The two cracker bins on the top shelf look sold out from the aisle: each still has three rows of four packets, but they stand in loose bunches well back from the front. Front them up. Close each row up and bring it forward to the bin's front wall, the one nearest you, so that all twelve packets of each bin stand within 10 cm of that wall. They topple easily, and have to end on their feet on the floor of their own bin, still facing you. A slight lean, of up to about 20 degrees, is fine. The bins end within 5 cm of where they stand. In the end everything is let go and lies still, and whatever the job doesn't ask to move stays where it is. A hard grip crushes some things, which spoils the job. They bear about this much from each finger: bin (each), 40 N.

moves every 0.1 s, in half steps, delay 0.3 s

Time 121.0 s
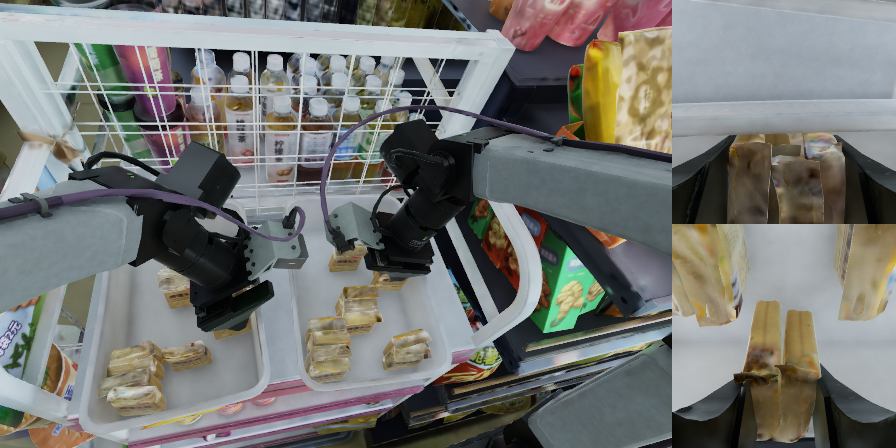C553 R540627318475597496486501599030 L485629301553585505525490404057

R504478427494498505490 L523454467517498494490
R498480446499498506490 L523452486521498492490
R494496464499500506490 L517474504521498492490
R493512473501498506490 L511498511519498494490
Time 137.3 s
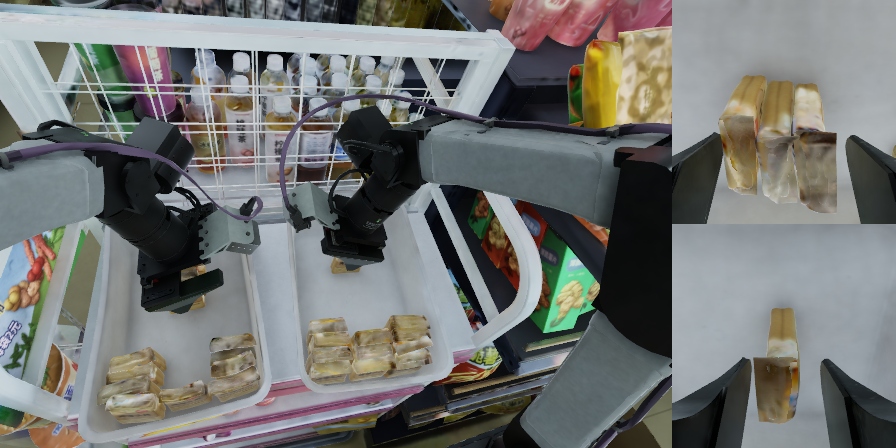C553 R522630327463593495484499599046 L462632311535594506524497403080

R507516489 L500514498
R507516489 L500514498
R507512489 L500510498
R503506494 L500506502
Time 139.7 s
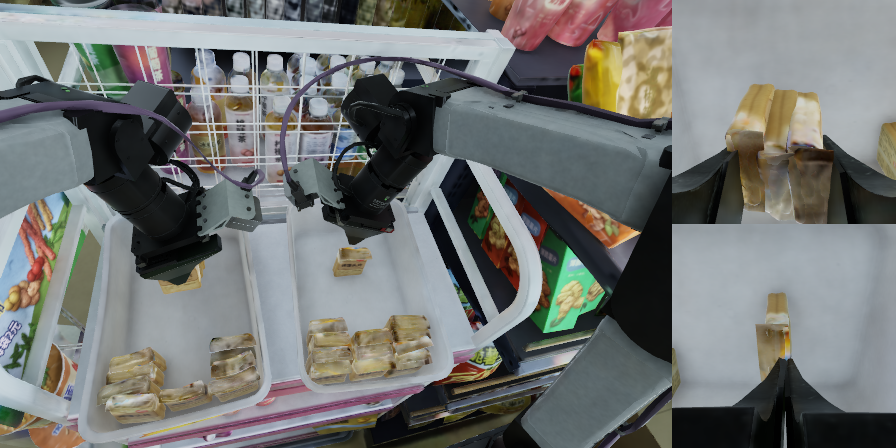C553 R522617327463593494484500599000 L463620313535593506524497403043

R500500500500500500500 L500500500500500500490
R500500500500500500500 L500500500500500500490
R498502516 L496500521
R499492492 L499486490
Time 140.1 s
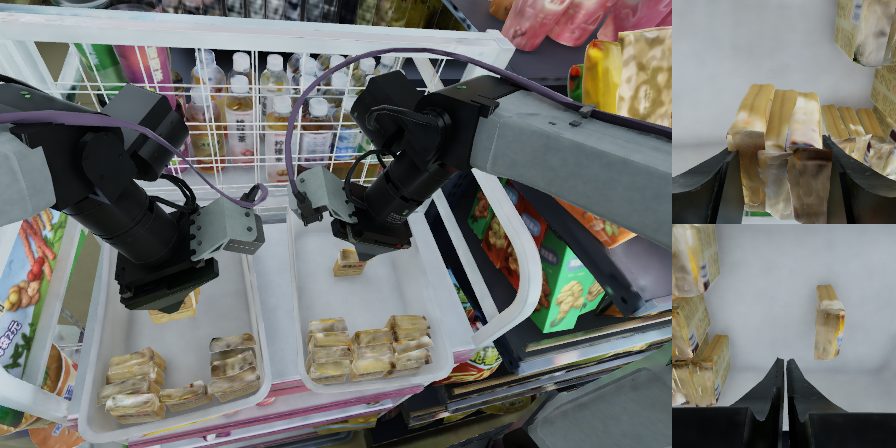C553 R524610315463593493484501599002 L465614300535594504525494403043

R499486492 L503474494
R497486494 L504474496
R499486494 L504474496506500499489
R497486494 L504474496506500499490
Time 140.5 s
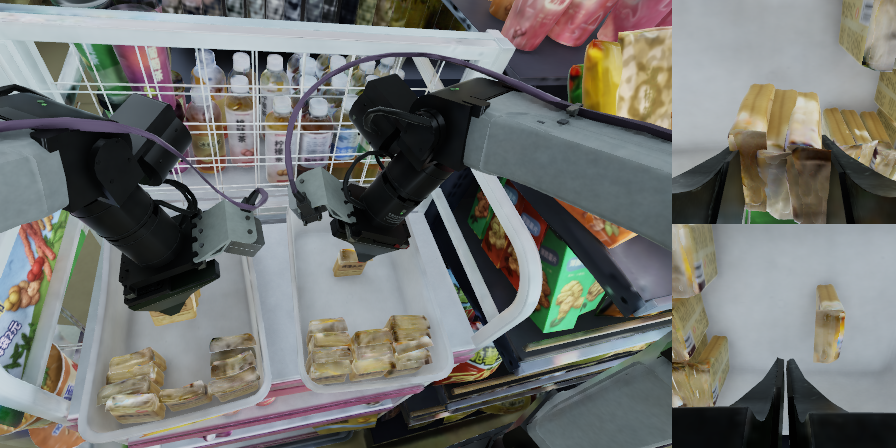C553 R524612316464593492485503599002 L465617300535594502526492404042

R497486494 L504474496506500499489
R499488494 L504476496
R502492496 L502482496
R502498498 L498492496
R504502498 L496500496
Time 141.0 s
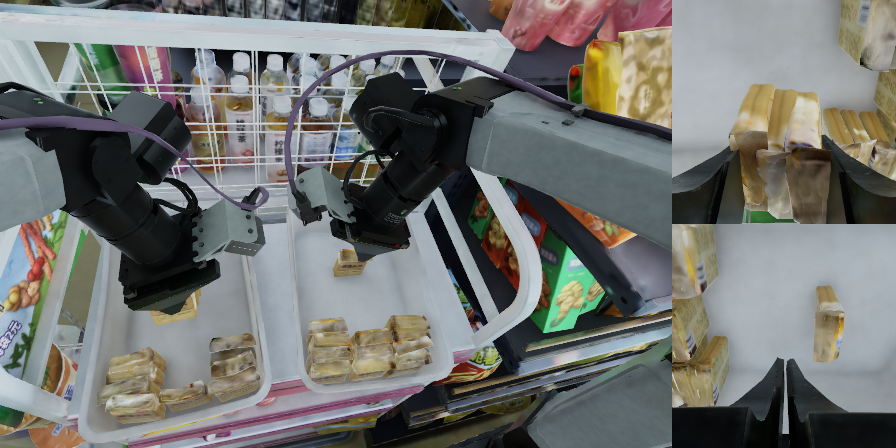C553 R524611316463593493484501599002 L465615300535594503525494403043

R504502498 L496504496
R502502498 L498504496
R504502498 L498504498498500500489
R504502498 L498504498498500500489
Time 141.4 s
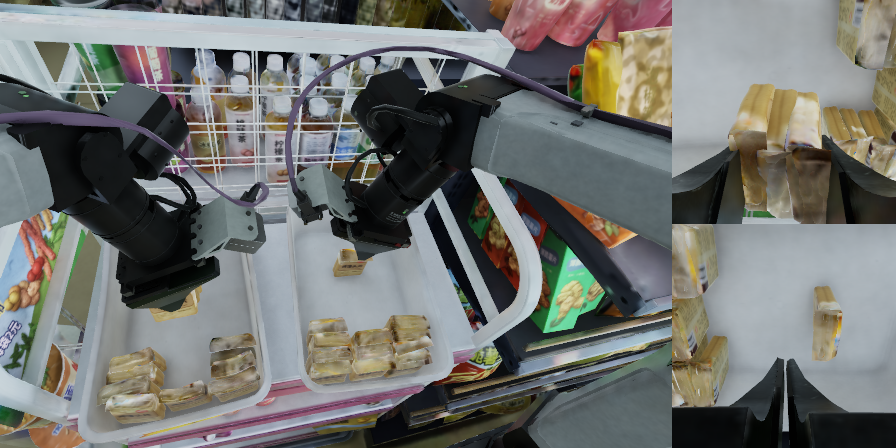C553 R523610316462592494484500599002 L466613300536593505525496403042

R504502498 L498504498498500500490
R502502498
R502502498
hold
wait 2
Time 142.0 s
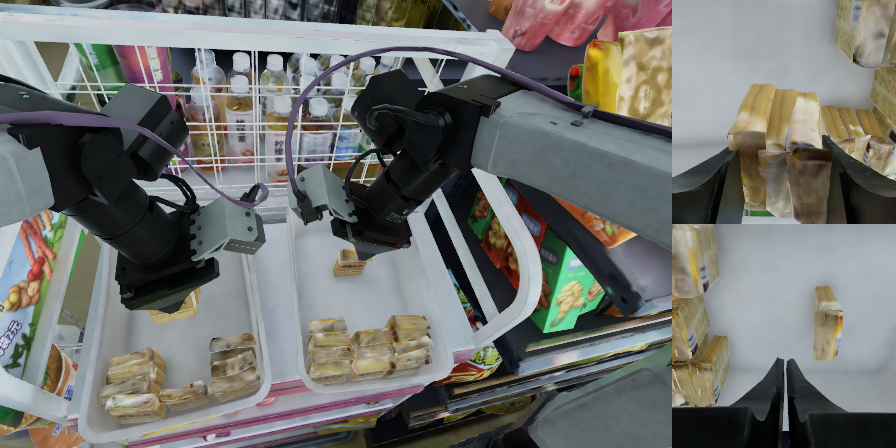C553 R524610315462592493484501599002 L466613300535593504525495403043

hold
hold
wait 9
L502500502500500500488
L502500502500500500489
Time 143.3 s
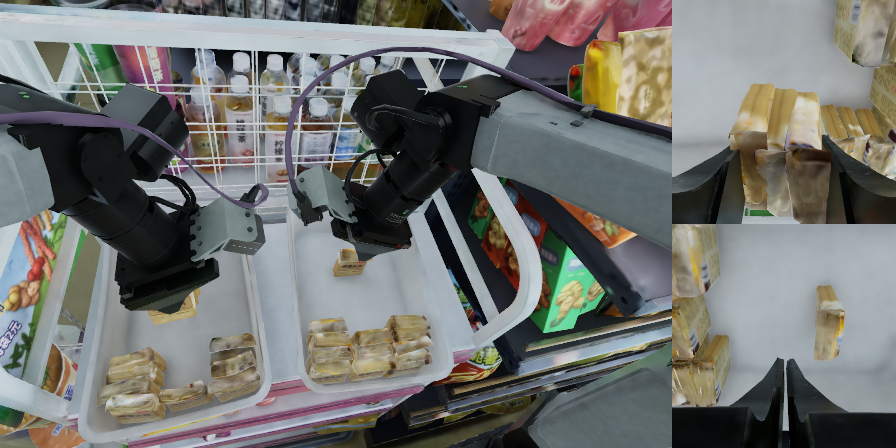C553 R524610315463593493484501599002 L465613299535594504525495403043

L500500502500500500488
R498508514502498502540 L505478487504498498490
R495516529506496503540 L509456473508496497490
R497532545504496502535 L518450444506496495490
R498548561504498500512 L526440423508498495489
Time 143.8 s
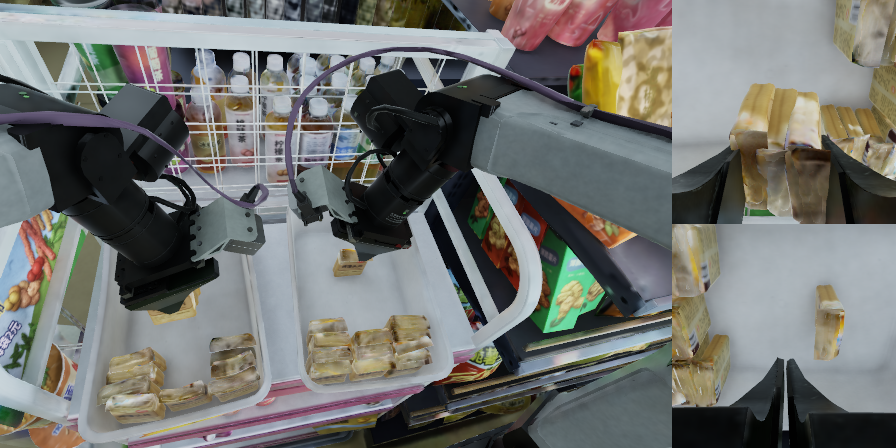C553 R524610315463593493484501599010 L465613299535594504525495403042

R501550562504500500507 L529450431512500495490
R498536561506500503500 L529466449513502493490
R493516549511498505500 L518506476510500495490
R490504539511498507500 L510534497508498497490
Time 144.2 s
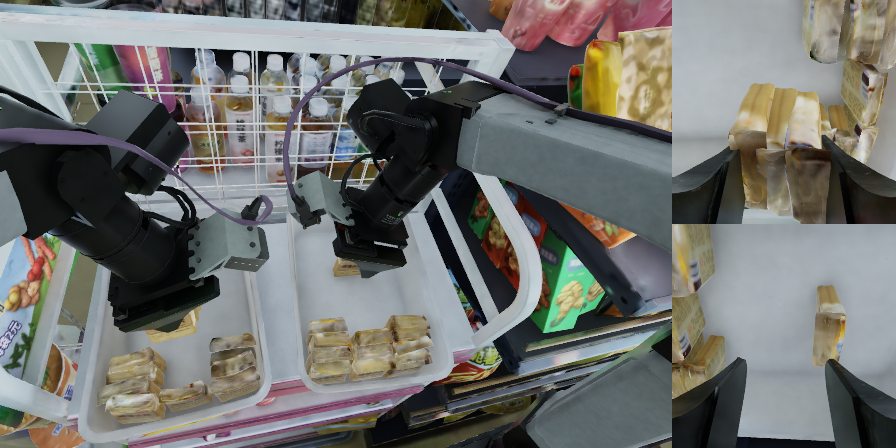C553 R525615317465593490484504599052 L468609291536593504525495403043

R489500533509498507500 L507548513510496497490
R491500533509498505500 L510550521513496495490
R491498531509498505500 L511550525513498495490
R491498531509498505500 L511550527513498495490
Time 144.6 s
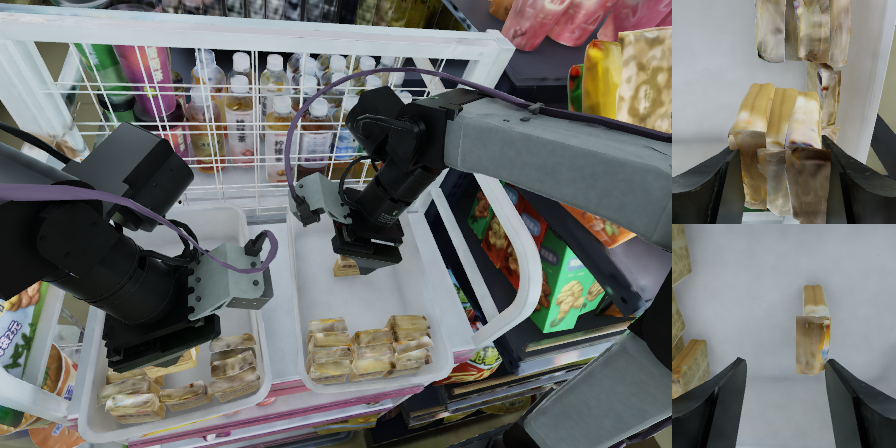C553 R525619320466593491484504599052 L469612283536593502523493403043

R491496529509498505500 L512548523512498497490
R492494523507498505500 L514552515510498497490
R493494513 L511550505506498499489
R496498504 L510548497504500500489
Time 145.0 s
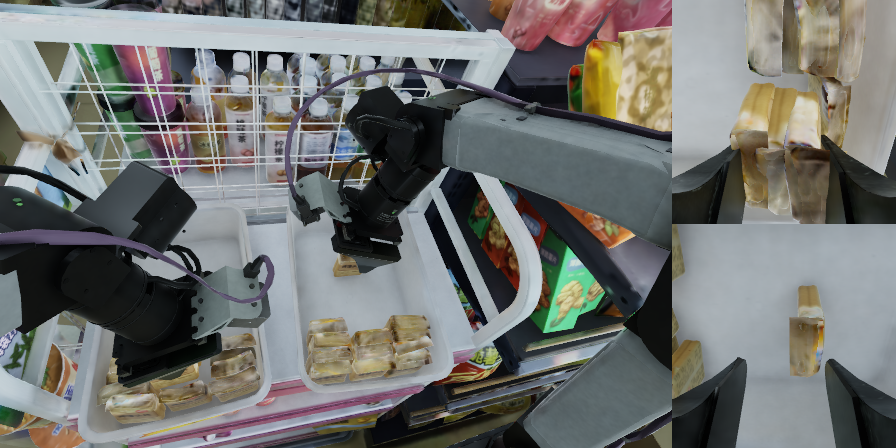C553 R525619322465593491484503599052 L469621282537593503524494403043

L508530503504500500489
L507516511506498499490
L508506515506498499490
L507506513506498499490
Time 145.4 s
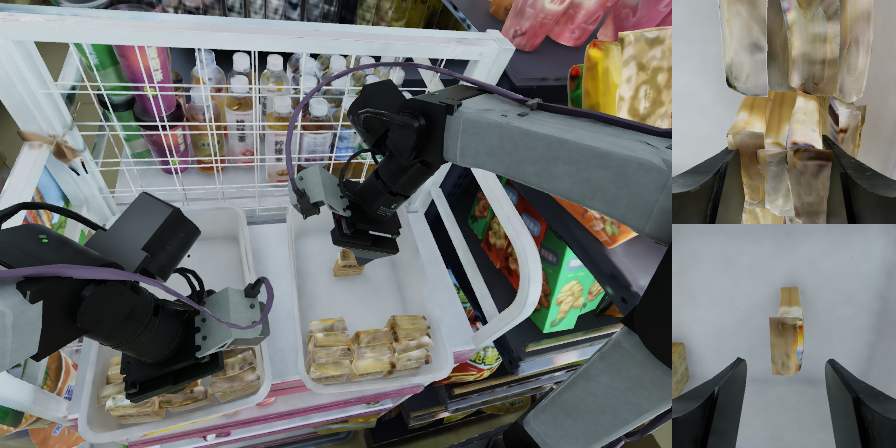C553 R524618325464593494483500599052 L469628279536593502524493403043

L507506511506498499490
L505506512504498500490
L505506510504500500488
L503504508502500500490
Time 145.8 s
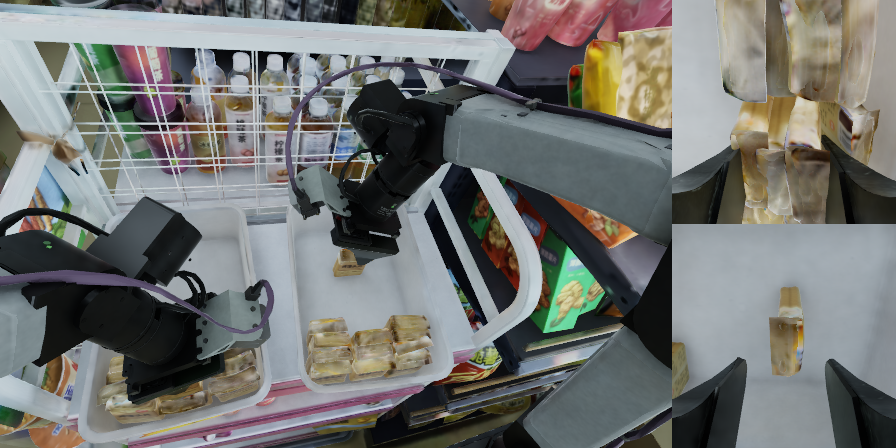C553 R524619325464593494483500599052 L470629280537593503524494403043

L501502506502500502490
L500500502502500502490
hold
L498500502500500500488
